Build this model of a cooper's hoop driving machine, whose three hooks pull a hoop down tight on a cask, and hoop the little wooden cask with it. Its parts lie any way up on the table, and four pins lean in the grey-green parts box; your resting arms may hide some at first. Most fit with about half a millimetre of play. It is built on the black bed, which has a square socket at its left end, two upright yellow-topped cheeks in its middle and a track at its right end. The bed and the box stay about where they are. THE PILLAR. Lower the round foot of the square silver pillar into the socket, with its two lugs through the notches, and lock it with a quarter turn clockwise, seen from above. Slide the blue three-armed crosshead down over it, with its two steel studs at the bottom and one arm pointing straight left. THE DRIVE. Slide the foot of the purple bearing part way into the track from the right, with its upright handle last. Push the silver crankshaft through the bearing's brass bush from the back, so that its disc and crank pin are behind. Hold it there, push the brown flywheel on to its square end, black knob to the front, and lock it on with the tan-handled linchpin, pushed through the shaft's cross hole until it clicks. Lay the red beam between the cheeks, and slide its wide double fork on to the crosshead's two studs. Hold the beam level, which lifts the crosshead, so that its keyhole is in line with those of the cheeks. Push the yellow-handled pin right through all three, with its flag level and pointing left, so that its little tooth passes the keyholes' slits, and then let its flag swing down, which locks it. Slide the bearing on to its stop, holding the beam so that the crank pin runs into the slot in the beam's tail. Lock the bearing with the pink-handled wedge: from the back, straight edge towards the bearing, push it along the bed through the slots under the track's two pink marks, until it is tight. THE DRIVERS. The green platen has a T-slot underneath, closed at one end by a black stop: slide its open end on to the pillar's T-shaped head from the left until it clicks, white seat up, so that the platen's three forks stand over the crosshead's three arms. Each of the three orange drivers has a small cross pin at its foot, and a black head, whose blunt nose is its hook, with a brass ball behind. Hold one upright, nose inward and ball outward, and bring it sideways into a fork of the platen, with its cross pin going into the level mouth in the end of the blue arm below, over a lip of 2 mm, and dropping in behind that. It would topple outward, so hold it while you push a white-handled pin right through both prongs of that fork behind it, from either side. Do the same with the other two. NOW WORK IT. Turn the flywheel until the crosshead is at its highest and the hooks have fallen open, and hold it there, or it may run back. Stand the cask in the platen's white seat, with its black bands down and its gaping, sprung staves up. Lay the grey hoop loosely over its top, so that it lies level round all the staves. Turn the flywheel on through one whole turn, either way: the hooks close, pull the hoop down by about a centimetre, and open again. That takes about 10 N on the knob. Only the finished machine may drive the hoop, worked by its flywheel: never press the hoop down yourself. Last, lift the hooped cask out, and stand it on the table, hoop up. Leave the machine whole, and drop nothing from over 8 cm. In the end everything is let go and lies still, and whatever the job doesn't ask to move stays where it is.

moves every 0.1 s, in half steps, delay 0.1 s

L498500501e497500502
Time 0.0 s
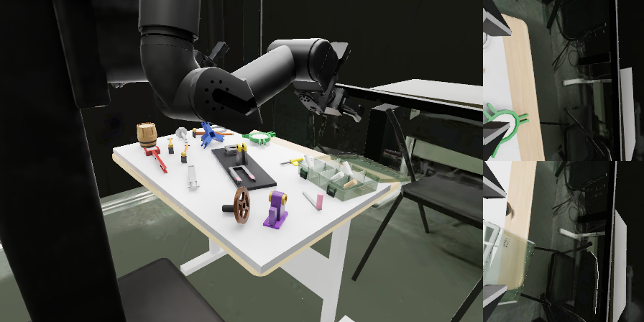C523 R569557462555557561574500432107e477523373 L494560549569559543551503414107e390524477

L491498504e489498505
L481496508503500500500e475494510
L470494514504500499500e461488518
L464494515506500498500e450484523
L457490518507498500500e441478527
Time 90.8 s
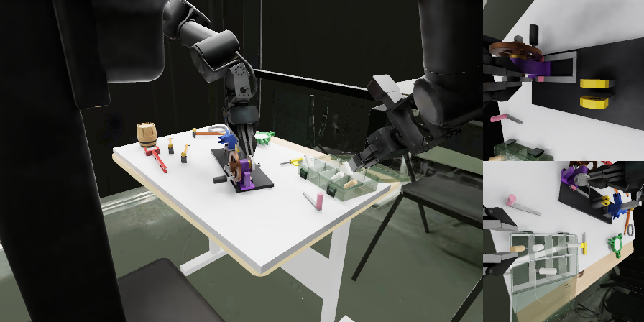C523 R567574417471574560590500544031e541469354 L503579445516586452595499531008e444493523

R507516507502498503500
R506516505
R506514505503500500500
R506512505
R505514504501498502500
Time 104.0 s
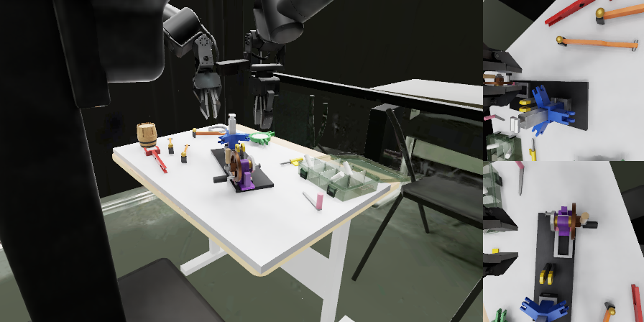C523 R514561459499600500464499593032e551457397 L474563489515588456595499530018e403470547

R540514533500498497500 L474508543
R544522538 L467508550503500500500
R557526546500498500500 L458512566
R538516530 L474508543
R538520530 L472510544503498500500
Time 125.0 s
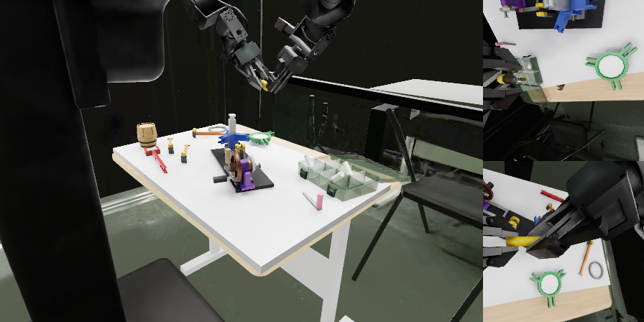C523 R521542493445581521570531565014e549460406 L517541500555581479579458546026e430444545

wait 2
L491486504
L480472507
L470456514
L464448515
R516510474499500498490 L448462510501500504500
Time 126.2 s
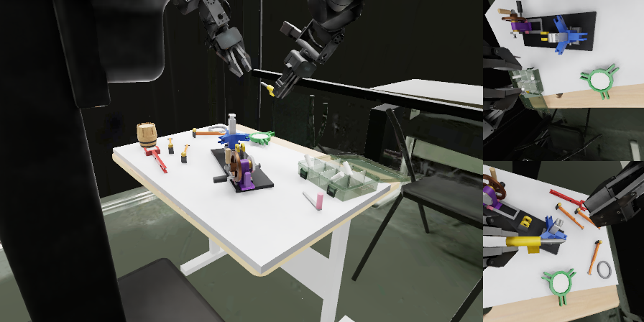C523 R527546484447582520570529565014e550460398 L500532501551583478581463545026e414436547

R530522442498500497490 L433520491500500510500
R532524441498500494490 L433526488500500510500
R532524438 L432530487500500510500
R532522438498500497490 L434532486499500508500
R534524437e501490463 L434534486500498510500
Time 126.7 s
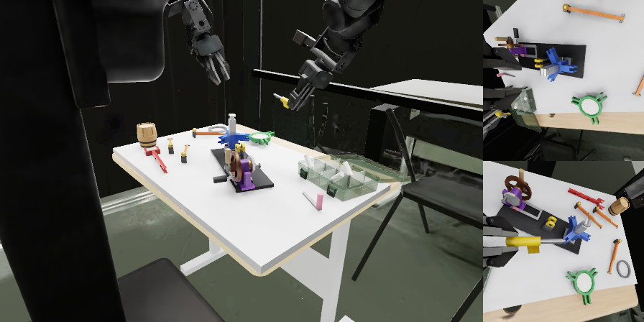C523 R536551469451585519572527564014e551460387 L483538499543587478584470545026e406438548

R531524439498500497490e500490466 L434536486500498510500
R538524439495502493490 L436538482498500511500e480524502
R538522439497500495490 L437542483498500511500
R533522440498500497490 L437542481498500511500
R535524439498502497490 L436544482498500511500
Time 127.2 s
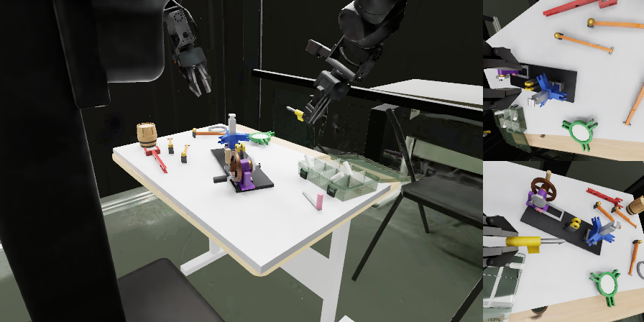C523 R545557455454587517572525564014e551458378 L468547495536591478586477545026e401443549

R534526437498502497490 L437544481498500511500
R534526437497500495490 L438546482498498511500
R534526437 L440548481500500510500
R533524440498502497490 L440550481501500512500
R535526439497502495490 L442550480499500513500
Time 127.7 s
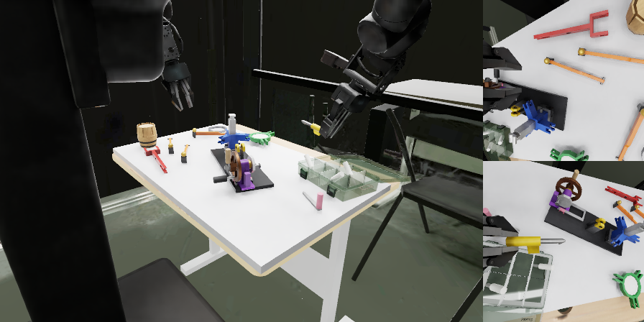C523 R554563440457589516573524564014e549459370 L453558491528593477588484545026e401449549

R530522445 L445550480498500511500
R527520452498500497490 L446554482498500511500
R525518455 L446554479498500511500
R512510472 L451556479500500510500
R505506487 L456552480500500510500
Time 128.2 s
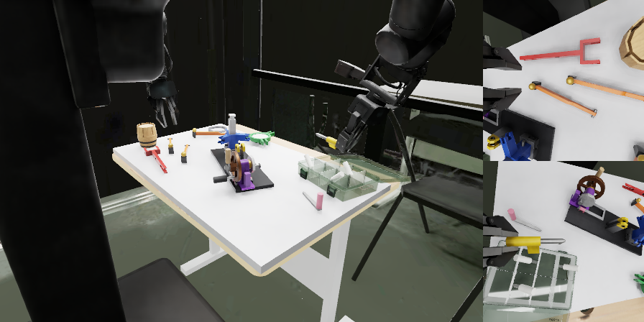C523 R560567429460590515574522564014e548460365 L440571487520595477589492545026e405457549

L464544484500500510500
L474536487500500507500
L481530491499500506500
L487524492
L491520494
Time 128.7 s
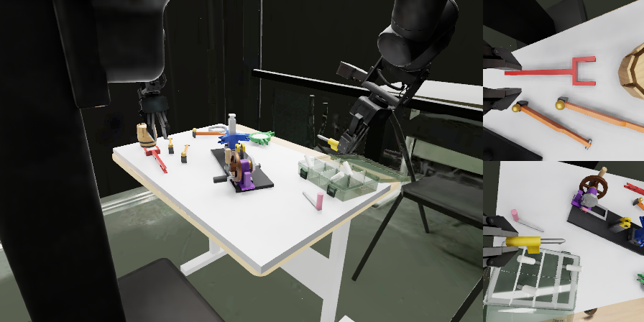C523 R561568427460590515574522563014e548460365 L433581483514596476589498545026e409466548

L493516493500500503500
L494514495
L497512495
L495514496501498502500
L497514495
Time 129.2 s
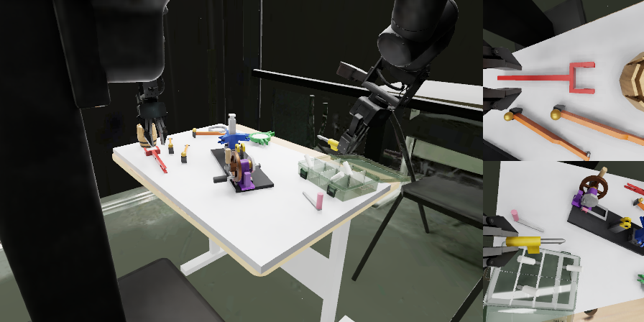C523 R561568427460590515574522563014e548461365 L431585482512596476589500545026e410469547

L498508497
hold
hold
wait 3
R486504522510490498490 L501526494
R472506544522478497490 L504554488
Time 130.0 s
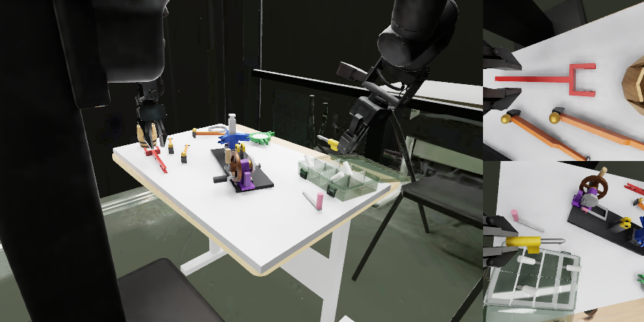C523 R561568428460590516573521565014e548461365 L431587482512597477589500546026e411471546

R465508554525472497490 L504556485
R466510553524474495490 L504546485
R468510555525474494490 L501524492500502500473
R468508555525474494490 L499508496500502500473
R468508555525474494490 L500500500500500500483
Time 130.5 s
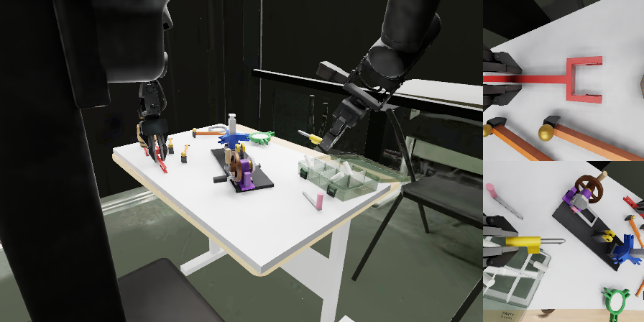C523 R552570442459587526555501583014e548465370 L432597479512597477589500545013e415479543

R468508555525474494490 L500500500500500500490
R466510553525476494490 L500500500500500500490
R468512555526476492490 L500500500500500500490
R465512554526476492490 L500488500
R465510554526476492490 L500476500
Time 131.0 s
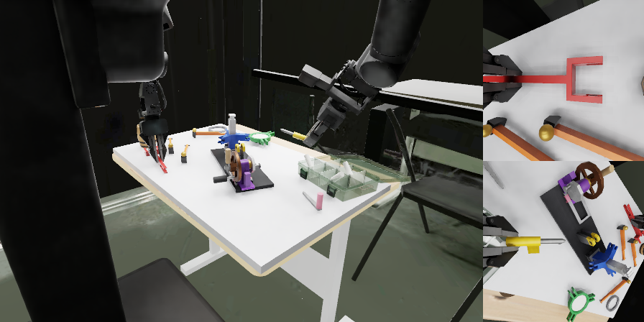C523 R544572456457583536534477591014e549470378 L432597479511597477589500545010e415479543

R465512554527476490490 L500458500
R465514554526476489490 L498448501
R464516553526476489490e496514547 L515442494497502500490
R462514554526478489490e495514548 L534440489
R468516542522480489490 L552446483496504498490
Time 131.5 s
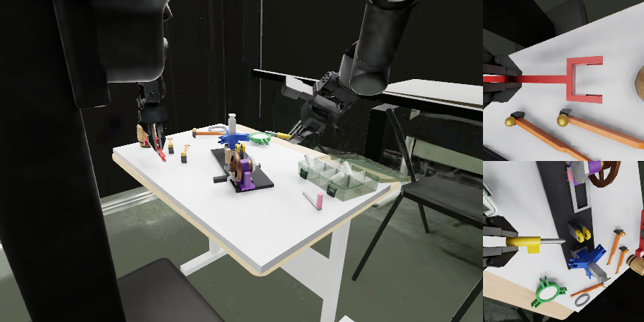C523 R535575470456577546510453588014e547475388 L433586478511597476589501545010e415473545

R469514536520482491490 L560452477495506496490
R475514530517486493490 L555460481498504497490
R473514531517488493490 L557464477498504497490
R474518528517486490490 L562466473496506498490
R472518527517486490490 L563468475496506498490
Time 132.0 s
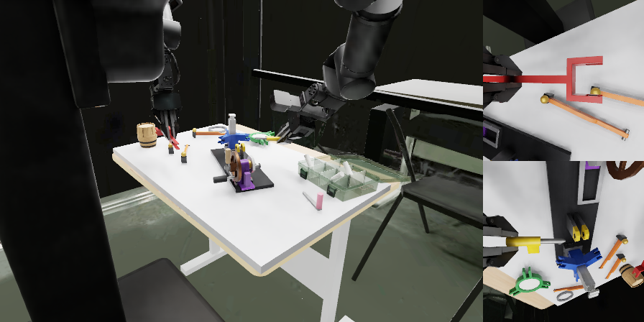C523 R528579479455572553492438578014e545479396 L446575473510596473591502542010e422469545

R475518523516488491490 L565472478498504497490
R477520516514490492490 L569476476497504495490
R478520513514490492490 L566478475497504495490
R487512506508494497490 L566480475498504497490
R494504502 L568480474496504498490
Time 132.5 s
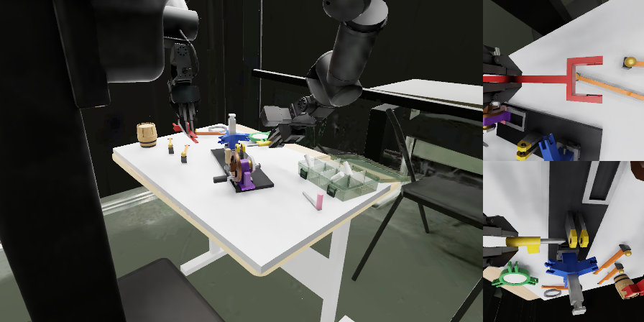C523 R522584483455569557479430568014e543482400 L461569466511595469592501538010e433467542

L569482476e536500482
L570484478498504497490
L569488473496506498490
L566490475496504498490
L571492479498504497490
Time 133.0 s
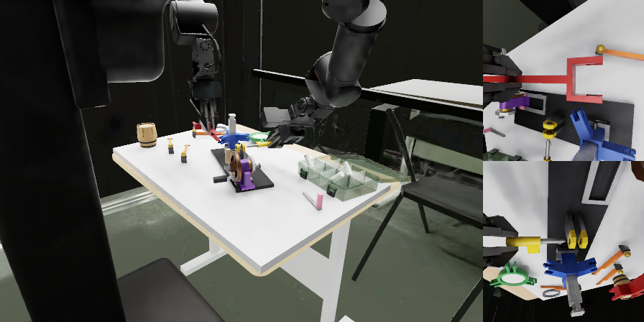C523 R522584483455568557479429568014e543483400 L478565460511594466594502534010e444467537

L572496481496504498490
L571496482497504495490
L561502489
L549506493499502498490
L539508497497502500490e509516489
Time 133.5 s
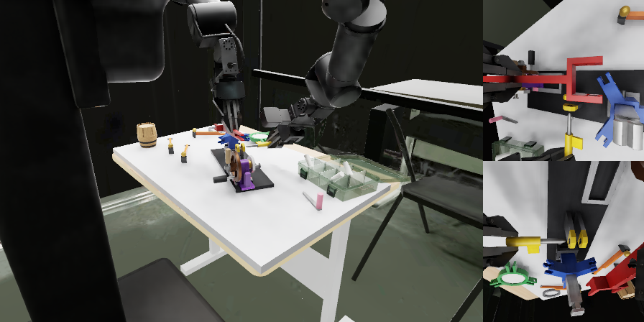C523 R521584483455568557479429568014e543483400 L494565456511593464595501532010e452467531

L531506495e503518493
L521504495
L514506500499502498490
L512510504
L509512506
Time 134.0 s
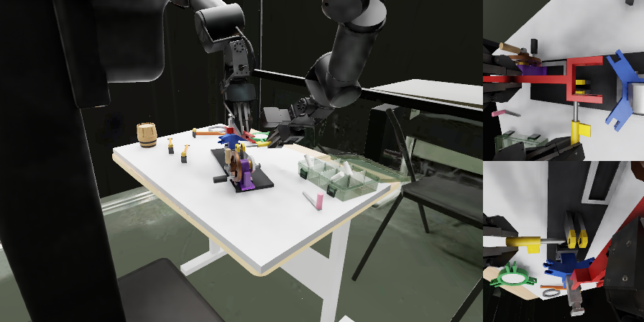C523 R521584483455568557479429568014e543483400 L500567455512592462595500530010e454470529

L508512504
L508512504499502498490e494516499
L507512503e491518501
L503506500
hold
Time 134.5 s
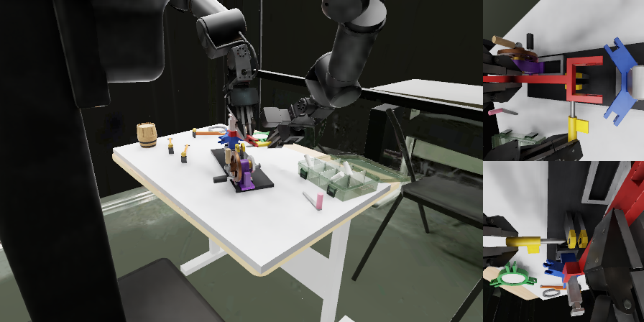C523 R521584483455568557479429567014e543483400 L502569456512592462596500529010e453472528

hold
hold
L501510504
L499520506
L496518505
L493518505500500503490
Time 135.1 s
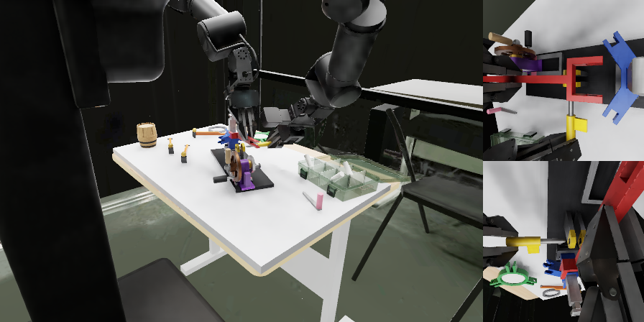C523 R521584483455568557479429567014e543483400 L503571456513591462596499530010e453473528

L496516505
L495518503
L497514502e492518499
L497510502e492520499
L497506500
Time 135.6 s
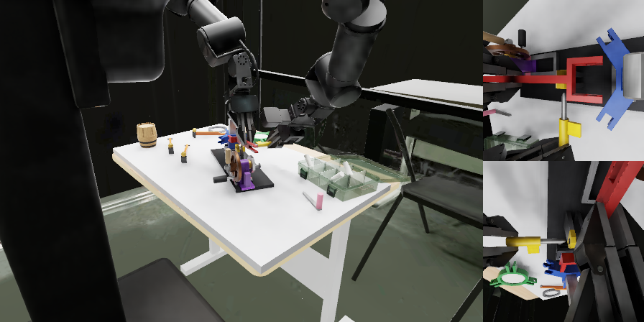C523 R521584483455568557479429567014e543483400 L502574457512592461596500529010e452475528

hold
hold
L500504500
L500504500
L497504500
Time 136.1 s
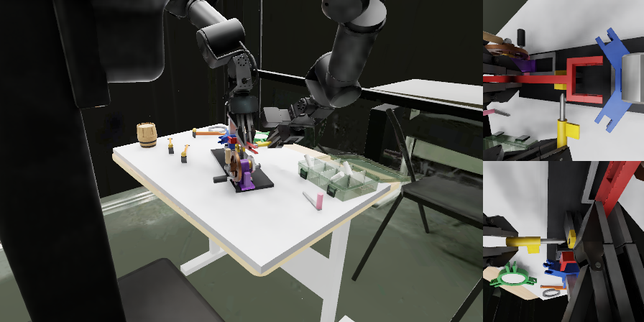C523 R521584483455568557479429567014e543483400 L502575457512591461595500530010e451477528

L499504498e494514499
L499506498e493516497
L499504498
hold
hold
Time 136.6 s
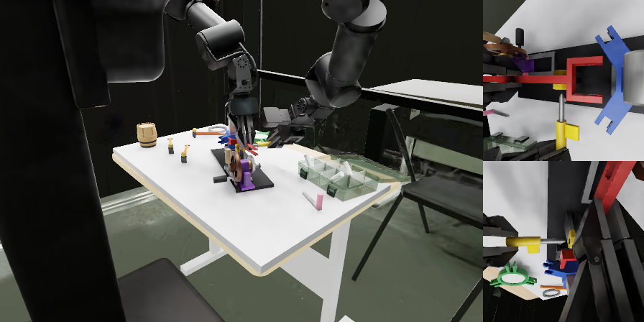C523 R521584483455568557479429567014e543483400 L502576457512591461596500529010e450479527

hold
L498510501
L498518501
L497526500
L498530497
L495522511
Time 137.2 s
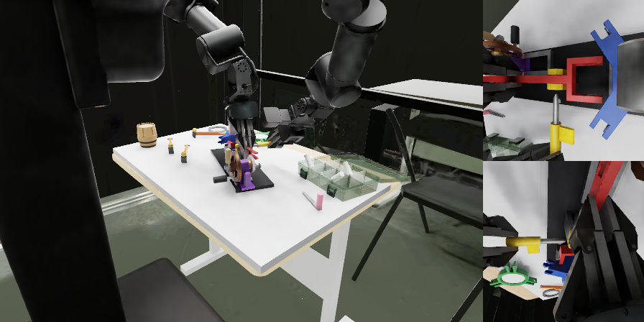C523 R521584483455568557479429567014e543483400 L502580457512591461595500530010e450481527

L490512524
L491506521
L493504517
L493502515e484506509
L493502517e484506509
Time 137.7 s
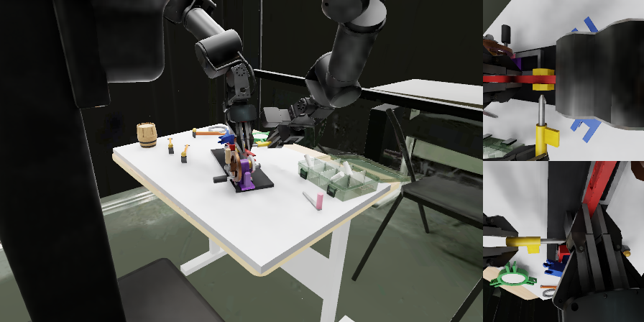C523 R521584483455568557479429567014e543483400 L501582462512591461596500530010e448481528

L496500508
L497500507
L497502510
L495502513
L493502515
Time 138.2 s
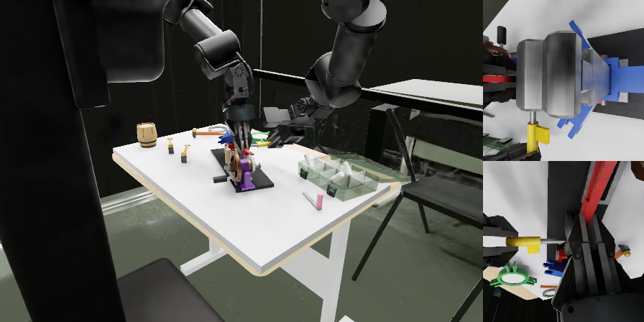C523 R521584483455568557479429567014e543483400 L500583464512591461595500530010e445482530

L495502511
hold
hold
hold
L498500501510502503490
L498500501516502506490
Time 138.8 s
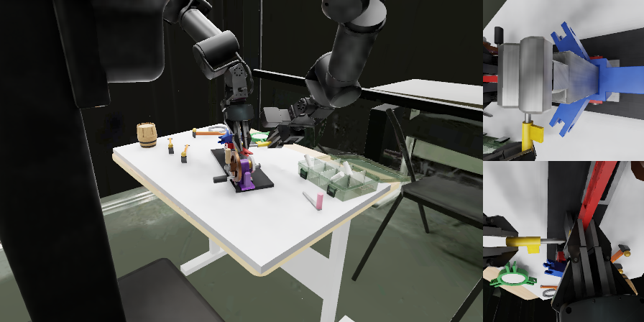C523 R521584483455568557479429567014e543483400 L499583466511592462595500530010e445481530

L499496498519502506490
L500496500519500506490
L500496500511500505490
L500498497
hold
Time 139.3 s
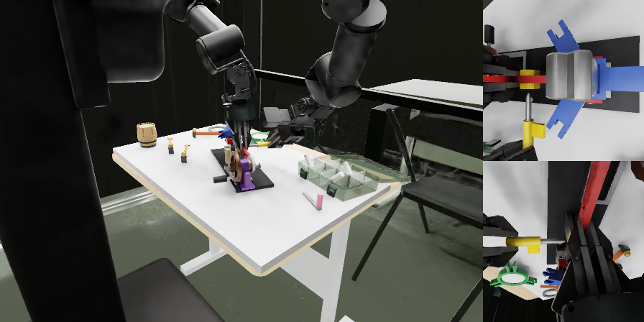C523 R521584483455568557479429567014e543483400 L499583467507596475596501529010e451480526

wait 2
R495500496
R489498495
R490500493 L500500497
R494500495
R495502493
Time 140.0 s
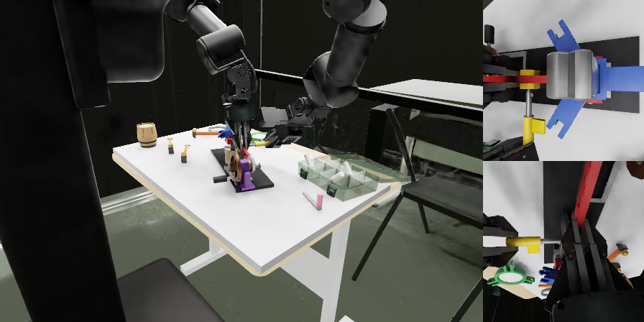C523 R520584483455568558479429567014e543483399 L499583467507597475596501529010e451480526

R493502493
R493502493 Le491512501
R491500494 Le490514500
R491500494
R492500496
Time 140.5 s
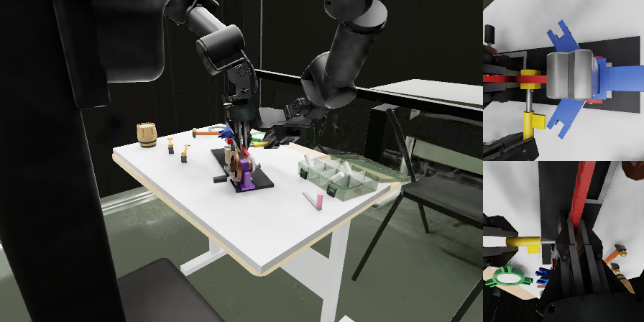C523 R518584482455568558479429567014e543482398 L499583466506597475596501529010e450481526

R496500498
hold
hold
R496500498
R492500496
R488500494
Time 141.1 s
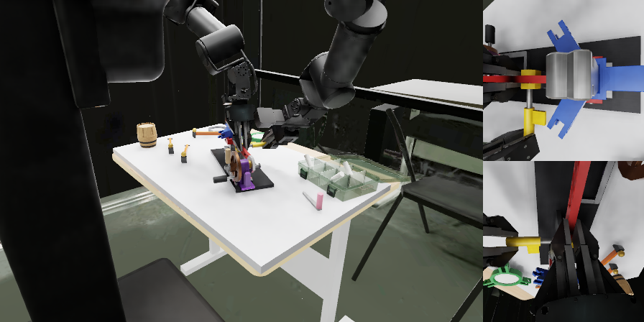C523 R517584482455568558479429567014e543482398 L499583466507597475596501529010e450482526

R487500495
R484500494
R481500494
R478500493
R484500494
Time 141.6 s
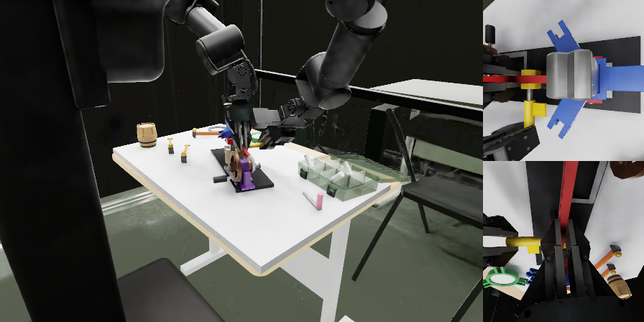C523 R514584481455568558479429567014e544483396 L499583466507596475596501529010e450482526

R487500495
R484500494
R484498494
R484498494
R489500495
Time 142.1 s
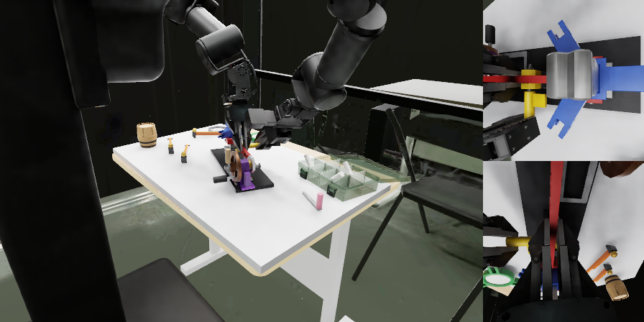C523 R511584480455568558479429568014e544483395 L499583466507596475596501529010e450482526

R493500497
R496500498
hold
R496500498
R496500498
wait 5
R497498500501500502514
R497498500501500502513
R499500498500500500511
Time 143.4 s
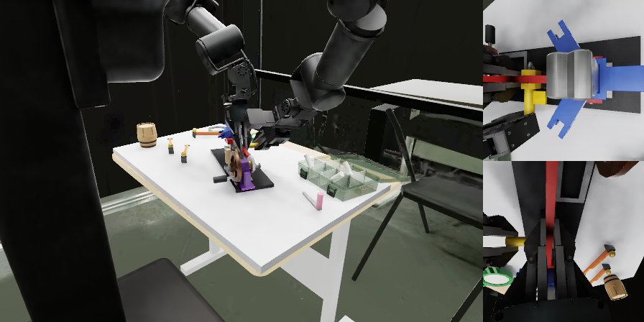C523 R510584480454568558479429567019e544483394 L499583466507596475596501529010e450482526

R510502503
R511502502
R511502502
R511502502
R519490492
R526478482
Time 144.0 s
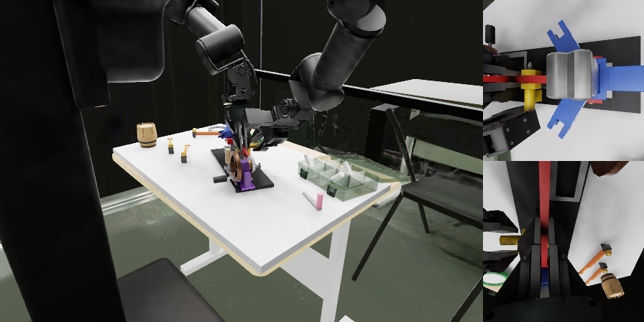C523 R509584480454567558480429567026e544483394 L499583466507596475596501529010e450482526

R535464470 L498502501
R536456465
R528472480
R514490495 L498500501
R504500502
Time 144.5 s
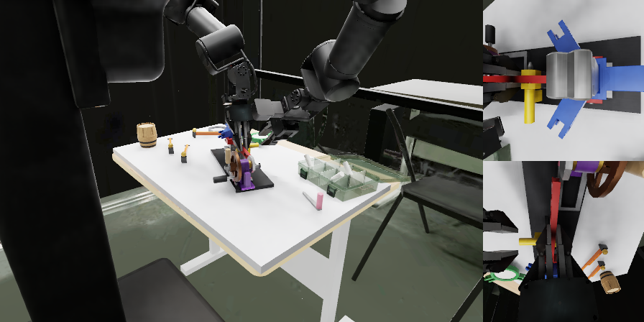C523 R515576473454568558480429567026e547477386 L499583466507596475596501529010e450482526

R506500501 L500498500e493512500
R506500501 Le492512499
R507500503 L500500497
R507500503
R508502501 L500502500
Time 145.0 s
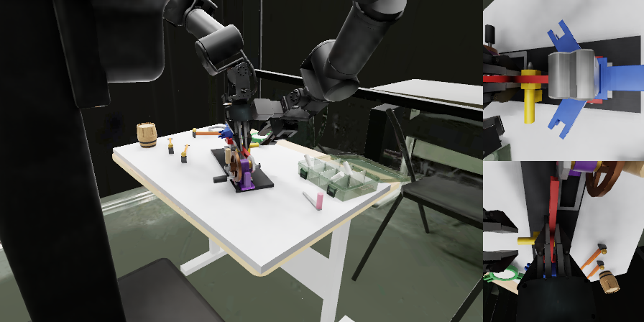C523 R514576473454568558480429567026e547476385 L499583466507597475596501529010e449483526

R508502501 L500500500
R508500501
R512484479497502495500
R516466457494504492500
R515466441493506490500
R505476435493506490500 Le493510500
R502484437493506490500 Le492512499
R499494437493506490475
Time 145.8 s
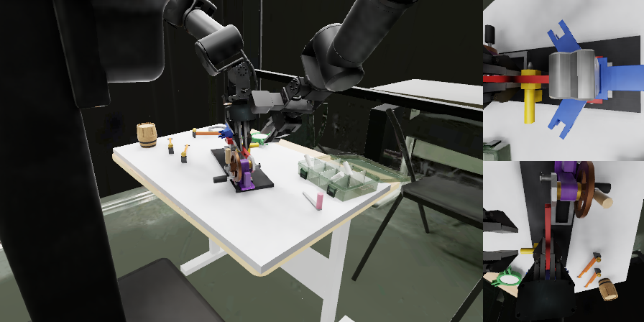C523 R516571460461574555477434572026e547470372 L499583466507597475596501529010e448484526

R495504435493506490475
R493508434491506491485
R488516435491506491500
R485524434493506490500
R483526434493506493500
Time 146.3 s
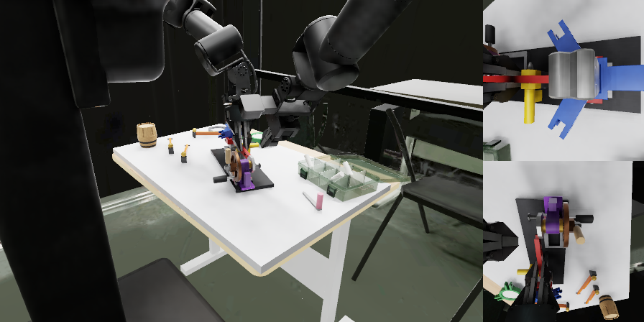C523 R514572444470580552475441577000e544467358 L499583466507597475596501529010e448485526

R479532439493506493500e488498476
R480538443491506491500e491502484
R476536448491504491500
R488522469494504495500
R488524479495504496500
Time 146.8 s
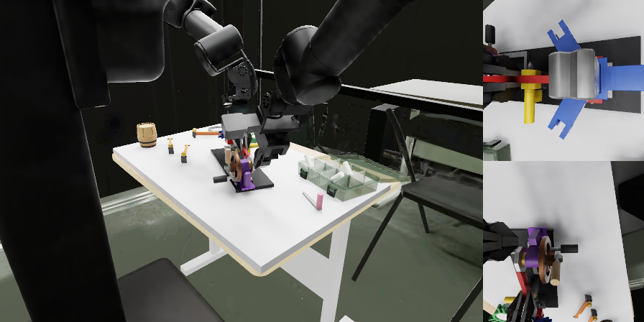C523 R509580432478585548474447581000e541467352 L499583466507597475596501529010e448485526

R491528484497504495500 Le492510499
R483530483497502495500 Le490512500
R486524488
R490518490496502498500
R495516496
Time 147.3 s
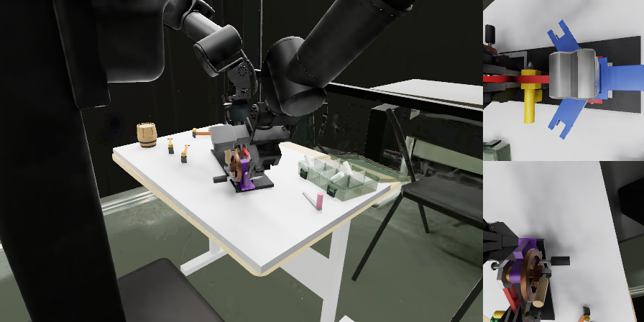C523 R505586427482587546474450583000e540471353 L499583466507597475596501529010e447486526

R497516502498502497500
R498516504
R497516502498502497500
R500516503
R500512503
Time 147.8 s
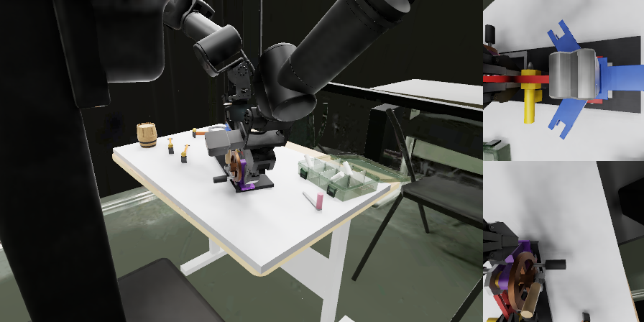C523 R503589428484588545475452584000e541474355 L499583466507597475596501529010e447486526

R506506501
R507504503
R508502501
R508502501
R507502500
R507502500
R507502500
R507502500
R507502500
R507502500
R506502501
hold
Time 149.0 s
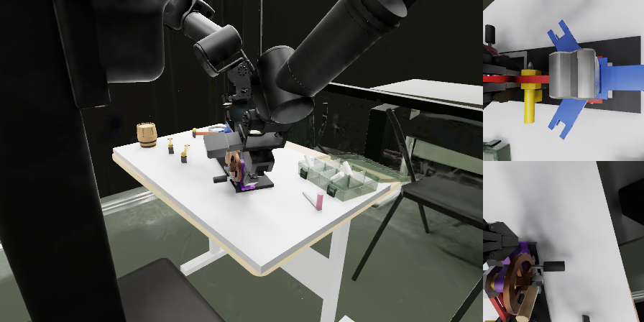C523 R503590428484588545475452584000e541475356 L499583466507597475596501529010e447486526

hold
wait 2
R499500508
R496500515 L500500500502500499490
R495500511
R496500508
